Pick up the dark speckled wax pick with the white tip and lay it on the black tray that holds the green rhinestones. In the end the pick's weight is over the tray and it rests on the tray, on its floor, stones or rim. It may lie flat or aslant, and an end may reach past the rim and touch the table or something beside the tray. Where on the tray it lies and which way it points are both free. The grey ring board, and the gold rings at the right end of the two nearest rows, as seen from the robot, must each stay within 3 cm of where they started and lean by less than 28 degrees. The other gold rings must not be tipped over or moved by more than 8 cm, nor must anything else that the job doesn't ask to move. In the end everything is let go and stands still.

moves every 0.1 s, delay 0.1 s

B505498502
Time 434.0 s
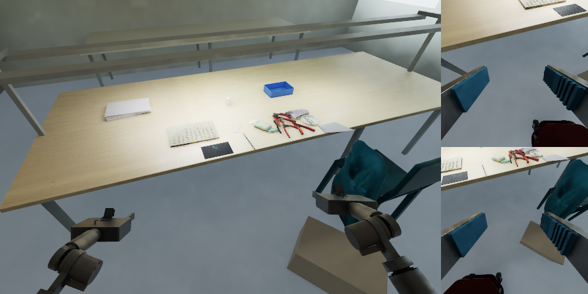C542 R598666366502567575600501496074e600627246 L405681353499568573600502500074e401630233 E500543

R505500501 L500498502 B510497508
R505500501 L500498501 B514495511
R504499500 L500498501 B517494513
R504499500 B517494514
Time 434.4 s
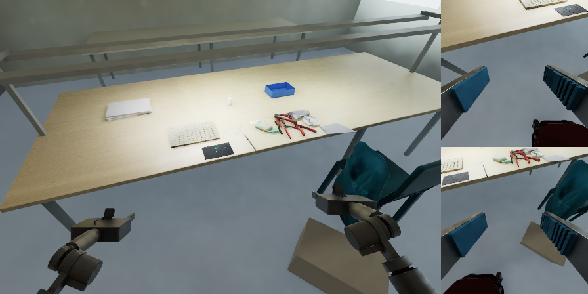C542 R598666365502567575600501496074e600627245 L405681353499568573600502500074e401630233 E500543

R503500501 B517494514
R502500501 B517494514
B517494514
B518494514
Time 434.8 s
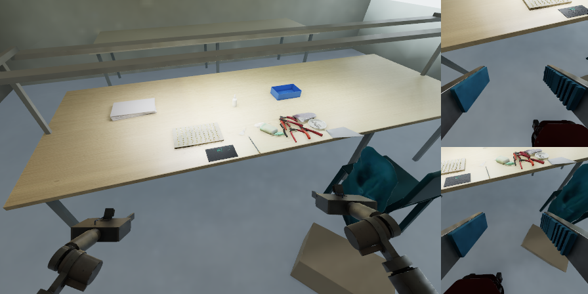C542 R598666366502567575600501496074e600627245 L405681353499568573600502500074e401630233 E500543

B518494515
B518494515
B518494515
B517494514
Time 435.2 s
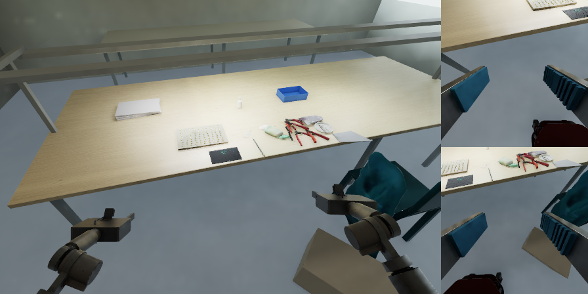C542 R598666366502567575600501496074e600627245 L405681353499568573600502500074e401630233 E500543

B517494514
B517494514
B517495514
B517495515
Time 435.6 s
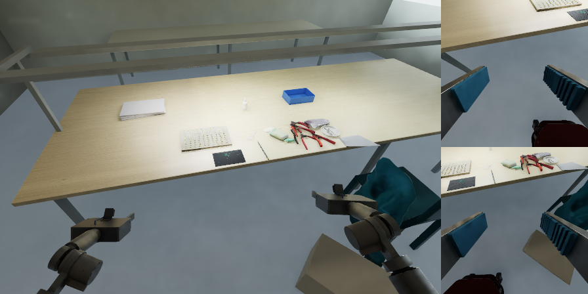C542 R598666366502567575600501496074e600627245 L405681353499568573600502500074e401630233 E500543

B517494515
B517494515
B518494515
B518494514
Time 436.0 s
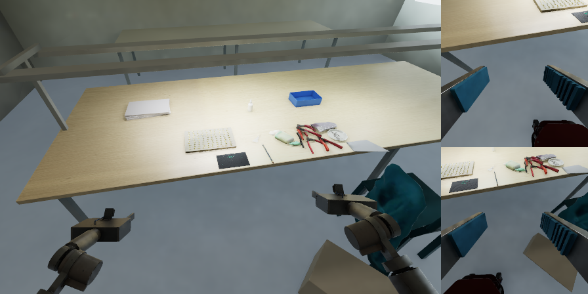C542 R598666366502567575600501496074e600627245 L405681353499568573600502500074e401630233 E500543

B518494514
B517494514
B517494514
B517494515
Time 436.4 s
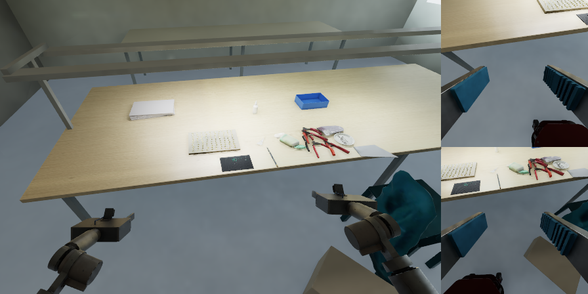C542 R598666366502567575600501496074e600627245 L405681353499568573600502500074e401630233 E500543

B517494515
B517494515
B517494514
B517494514
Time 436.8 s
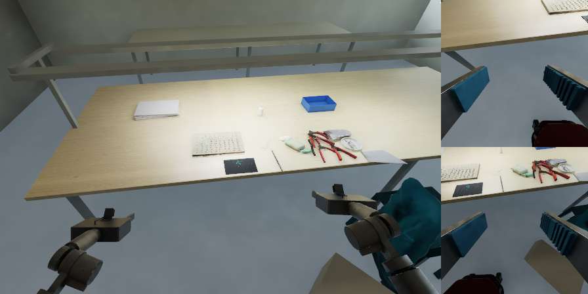C542 R598666366502567575600501496074e600627245 L405681353499568573600502500074e401630233 E500543

B518494514
B518494515
B518494515
B517494515
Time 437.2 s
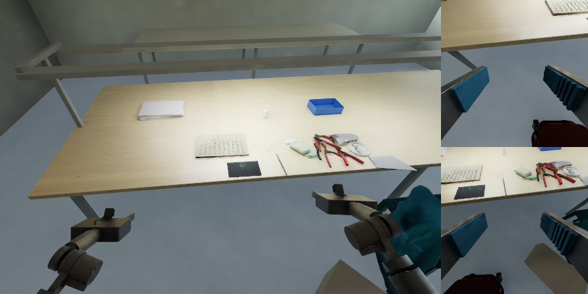C542 R598666366502567575600501496074e600627245 L405681353499568573600502500074e401630233 E500543

B517494514
B517494514
B517494514
B517494515
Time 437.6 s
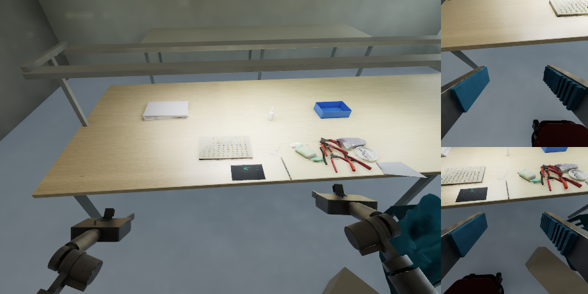C542 R598666366502567575600501496074e600627245 L405681353499568573600502500074e401630233 E500543

B517494515
B517494515
B517494514
B517494514
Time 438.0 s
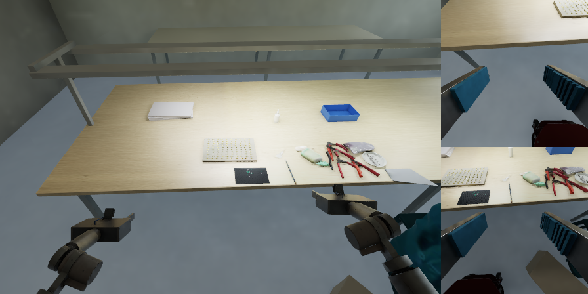C542 R598666366502567575600501496074e600627245 L405681353499568573600502500074e401630233 E500543

B517493514
B518493515
B518494515
B518494515
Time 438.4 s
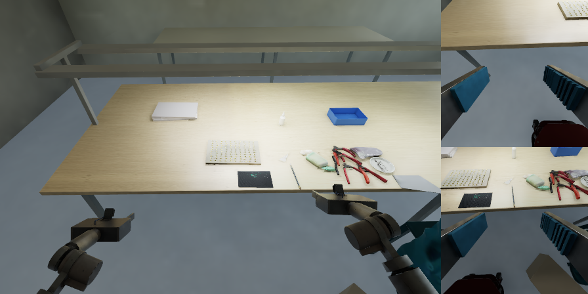C542 R598666366502567575600501496074e600627245 L405681353499568573600502500074e401630233 E500543

B517494514
B517494514
B517494514
B517494515
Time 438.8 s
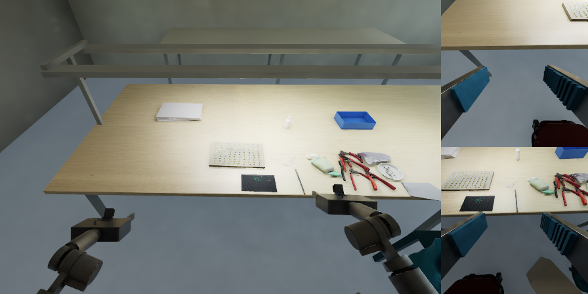C542 R598666366502567575600501496074e600627245 L405681353499568573600502500074e401630233 E500543

B517494515
B517494514
B517494514
B518494514
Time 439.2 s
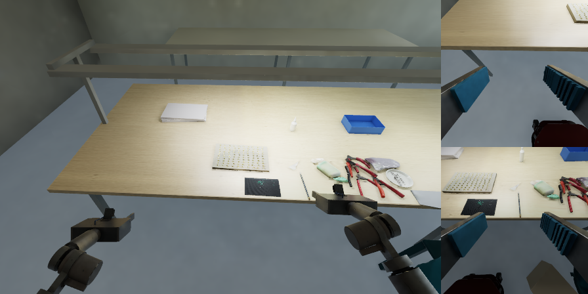C542 R598666366502567575600501496074e600627245 L405681353499568573600502500074e401630233 E500543

B518495515
B518495515
B518495515
B517495514
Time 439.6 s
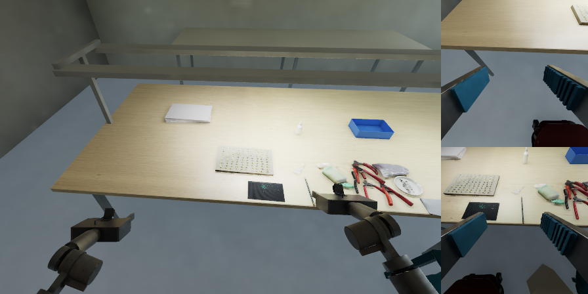C542 R598666366502567575600501496074e600627245 L405681353499568573600502500074e401630233 E500543

B517495514
B517495514
B517494515
B518494515
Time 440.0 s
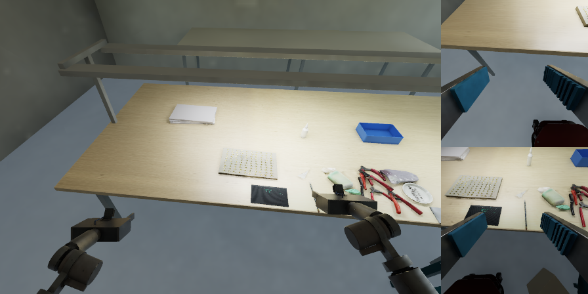C542 R598666366502567575600501496074e600627245 L405681353499568573600502500074e401630233 E500543

B518494515
B518495515
B518495514
B517495514
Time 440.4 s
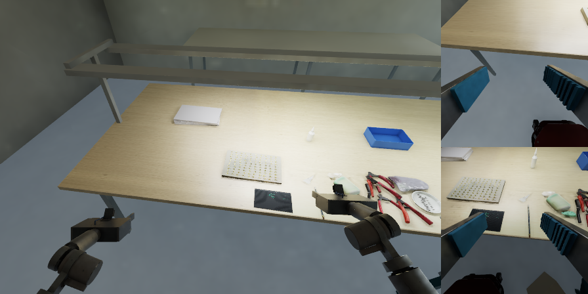C542 R598666366502567575600501496074e600627245 L405681353499568573600502500074e401630233 E500543

B517495514
B517494514
B518494515
B518494515
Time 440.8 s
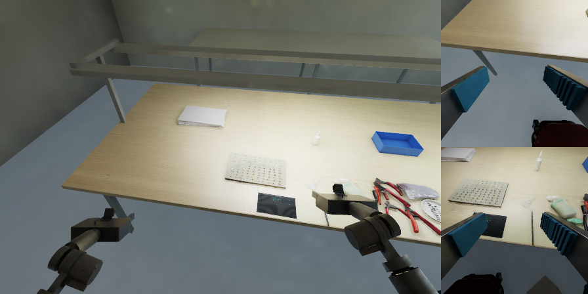C542 R598666366502567575600501496074e600627245 L405681353499568573600502500074e401630233 E500543

B518495515
B518495514
B517495514
B517495514
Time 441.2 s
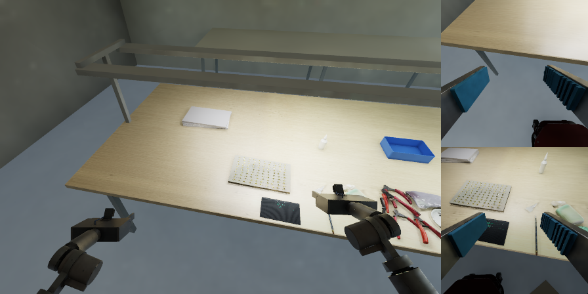C542 R598666366502567575600501496074e600627245 L405681353499568573600502500074e401630233 E500543

B517494514
B517494514
B518494515
B518495515
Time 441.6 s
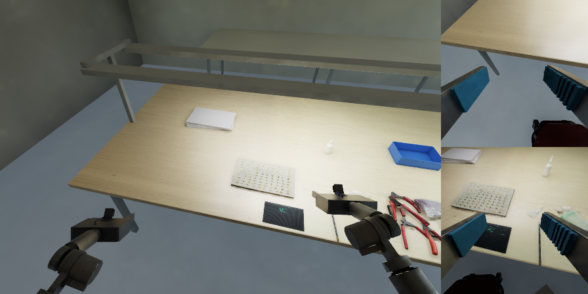C542 R598666366502567575600501496074e600627245 L405681353499568573600502500074e401630233 E500543

B518495515
B518495514
B517494514
B517494514
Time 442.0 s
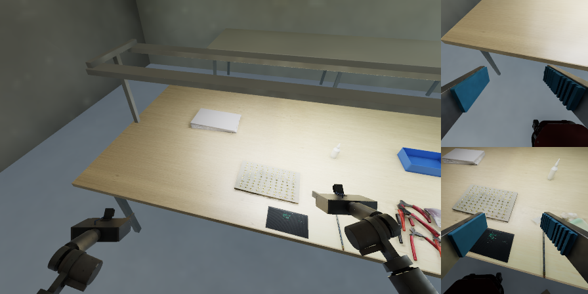C542 R598666366502567575600501496074e600627245 L405681353499568573600502500074e401630233 E500543

B517494515
B518495515
B518495515
B518495514
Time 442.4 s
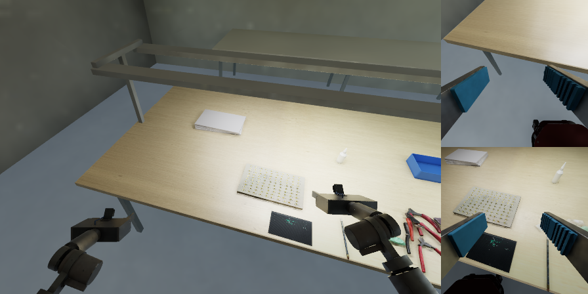C542 R598666366502567575600501496074e600627245 L405681353499568573600502500074e401630233 E500543

B517494514
B517494514
B517494514
B518495515
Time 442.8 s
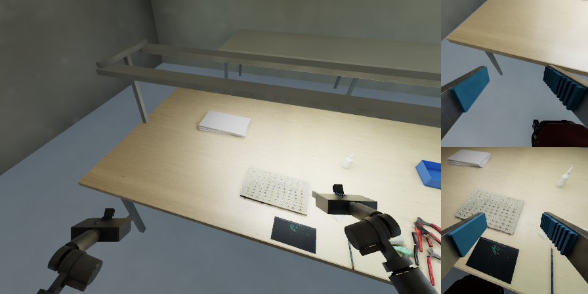C542 R598666366502567575600501496074e600627245 L405681353499568573600502500074e401630233 E500543

B518495515
B518495515
B517494514
B517494514
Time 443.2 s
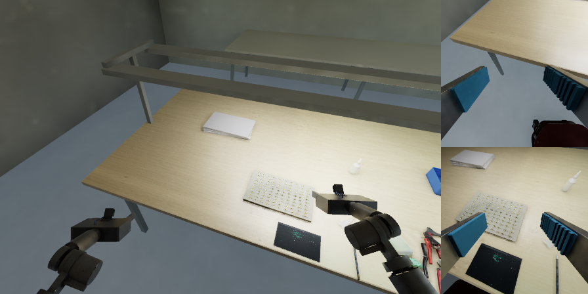C542 R598666366502567575600501496074e600627245 L405681353499568573600502500074e401630233 E500543

B517494514
B518494515
B518494515
B518494515
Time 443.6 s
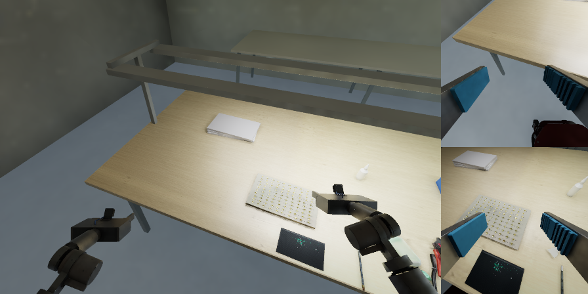C542 R598666366502567575600501496074e600627245 L405681353499568573600502500074e401630233 E500543

B517495514
B517495514
B517495514
B517494514
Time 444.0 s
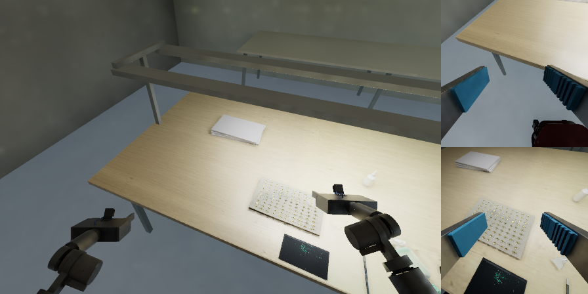C542 R598666366502567575600501496074e600627245 L405681353499568573600502500074e401630233 E500543

B518494515
B518494515
B513496510
B508497506
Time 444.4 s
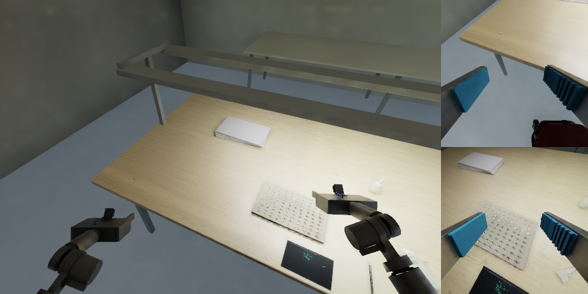C542 R598666366502567575600501496074e600627244 L405681353499568573600502500074e401630232 E500543

hold
hold
hold
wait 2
R502501496498501500466
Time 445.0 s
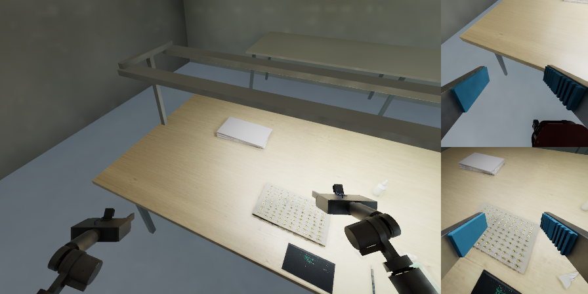C542 R598666366502567575600501496074e601627245 L405681353499568573600502500074e401630233 E500543

R504502492497501500466
R508505485493503500488e518496500
R511506479490504501500e523494503
R517507473488505501500
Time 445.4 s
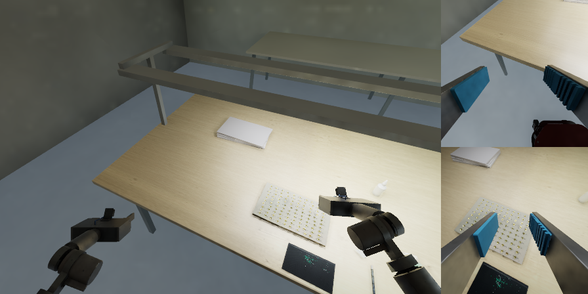C542 R601669359505574567600501492042e605626246 L405681353499568573600502500074e401630233 E500543

R518509468486506501500
R520511463484507502500e520494503
R522511460483508503500e524492503
R525513457483507503500
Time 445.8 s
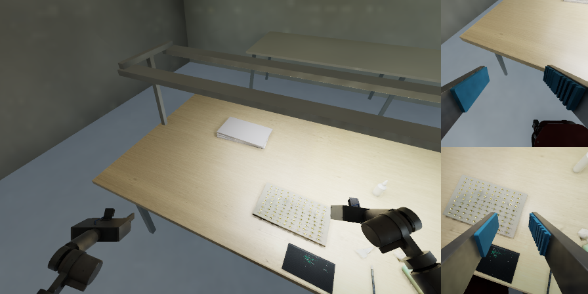C542 R610673343509588546598501481042e612624246 L405681353499568573600502500074e401630233 E500543

R525514455483507503500
R525515454483508504500
R525516454484508505500
R524519455485506504500e522493489
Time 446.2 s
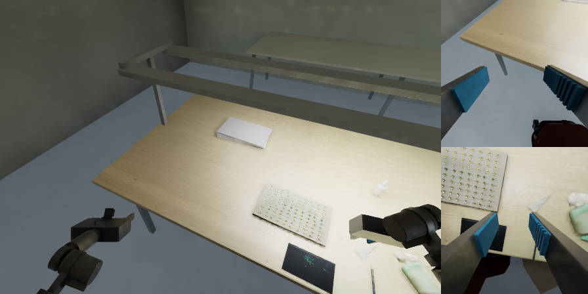C542 R620678324506597523595501469042e619622245 L405681353499568573600502500074e401630233 E500543

R523521456487506504500e523492486
R523523459489505504500
R520525463490504504500
R514529473493504503500
